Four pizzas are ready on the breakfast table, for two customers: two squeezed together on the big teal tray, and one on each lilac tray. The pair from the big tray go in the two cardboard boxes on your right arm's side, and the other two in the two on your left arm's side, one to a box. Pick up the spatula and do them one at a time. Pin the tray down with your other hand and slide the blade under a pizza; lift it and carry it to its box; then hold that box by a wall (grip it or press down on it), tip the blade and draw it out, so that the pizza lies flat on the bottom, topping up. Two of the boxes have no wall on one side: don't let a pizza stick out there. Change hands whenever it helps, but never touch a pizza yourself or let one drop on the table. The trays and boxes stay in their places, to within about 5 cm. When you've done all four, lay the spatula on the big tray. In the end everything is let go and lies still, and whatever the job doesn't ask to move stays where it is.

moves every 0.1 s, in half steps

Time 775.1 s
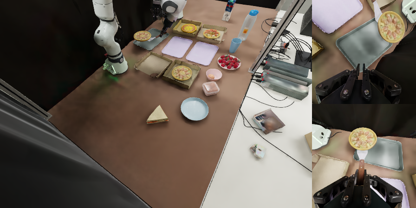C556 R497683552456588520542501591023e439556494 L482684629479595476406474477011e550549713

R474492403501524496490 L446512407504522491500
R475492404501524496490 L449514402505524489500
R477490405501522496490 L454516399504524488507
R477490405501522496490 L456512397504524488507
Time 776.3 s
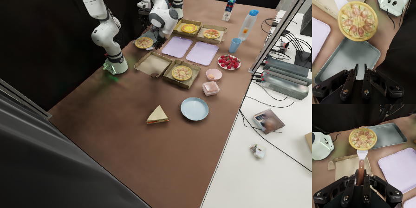C556 R489683508469588536578502562023e416549492 L459687591481597483402483511025e529558679

R492488408502520494490 L476504389499524487500
R493488409502520497490 L477504388499524487500
R495490408502520497490 L480504387499524487500
R495490408502520497490 L481504386499524487500
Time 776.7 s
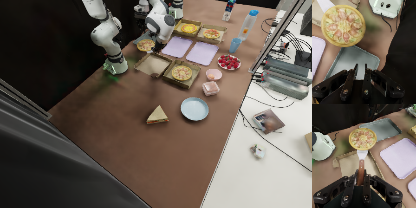C556 R488683493476588541587501550023e414549491 L454688577482597484404486523026e525564669

R494490405501518496490 L485506384497524488500
R494490402500516497490 L488506383497524488500
R495490400500516497490 L493508382498524489500
R494490398498516499490 L498506383498524489500
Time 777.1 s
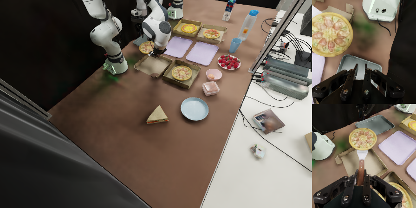C556 R487683480484588545593499536023e413549488 L451689563484597484407490535026e522572660

R494492395497514500490 L508506383498524489500
R497492394497514500490 L516506381495524489500
R501494392497514500490 L531508387495524489500
R502496394499512502490 L545510395495524489500
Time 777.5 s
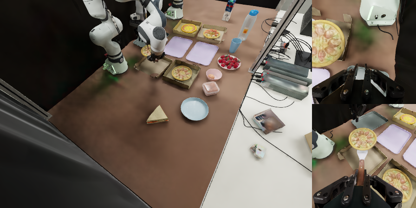C556 R485682466491588546597498523023e413549486 L451692549485597484412494546026e520580652

R504498419 L541506421499518492500
R505504427499504504490 L547510438499516492500
R505506437499502504490 L548512450499514492500
R506508440499500504490 L549512459499514492500
